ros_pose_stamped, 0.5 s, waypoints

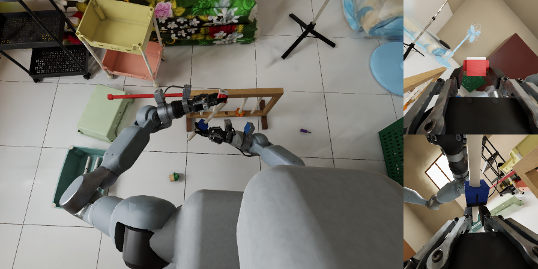R 351 149 292, 7 97 25, 80 10 -60, 15. L 432 57 472, 25 -94 22, -71 -2 71, 52. Camera 75 114 1201, 28 1 -96, 6 -100 0
right_pose: {position: {x: 0.3509, y: 0.1492, z: 0.2923}, orientation: {x: -0.559, y: -0.249, z: -0.370, w: 0.699}}
right_gripper: {position: 0.0150}
left_pose: {position: {x: 0.4320, y: 0.0568, z: 0.4724}, orientation: {x: 0.605, y: -0.156, z: 0.380, w: 0.682}}
left_gripper: {position: 0.0517}

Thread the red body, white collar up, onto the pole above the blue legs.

right_pose: {position: {x: 0.3509, y: 0.1492, z: 0.2925}, orientation: {x: -0.559, y: -0.249, z: -0.370, w: 0.699}}
right_gripper: {position: 0.0000}
left_pose: {position: {x: 0.4629, y: 0.0433, z: 0.4494}, orientation: {x: 0.593, y: -0.168, z: 0.389, w: 0.684}}
left_gripper: {position: 0.0103}
